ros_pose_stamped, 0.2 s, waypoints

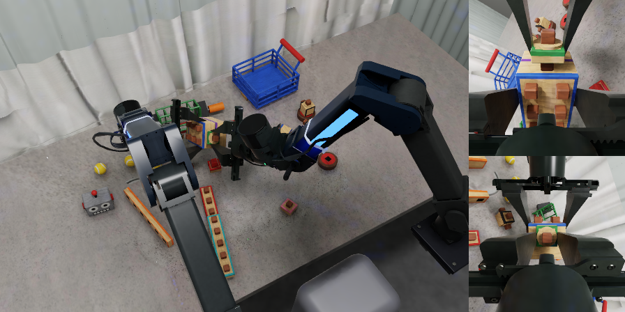R 453 50 166, 85 30 -44, 53 -38 76, 31. L 503 60 136, 4 -88 -48, -54 38 -75, 63. Camera -169 354 1037, 51 -29 -81, -51 -86 -1
right_pose: {position: {x: 0.4528, y: 0.0499, z: 0.1660}, orientation: {x: 0.666, y: 0.527, z: 0.499, w: 0.173}}
right_gripper: {position: 0.0309}
left_pose: {position: {x: 0.5034, y: 0.0601, z: 0.1358}, orientation: {x: 0.252, y: -0.822, z: 0.494, w: 0.130}}
left_gripper: {position: 0.0632}

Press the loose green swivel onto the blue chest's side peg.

right_pose: {position: {x: 0.4547, y: 0.0502, z: 0.1631}, orientation: {x: 0.666, y: 0.529, z: 0.497, w: 0.173}}
right_gripper: {position: 0.0000}
left_pose: {position: {x: 0.5035, y: 0.0601, z: 0.1358}, orientation: {x: 0.252, y: -0.822, z: 0.494, w: 0.131}}
left_gripper: {position: 0.0225}
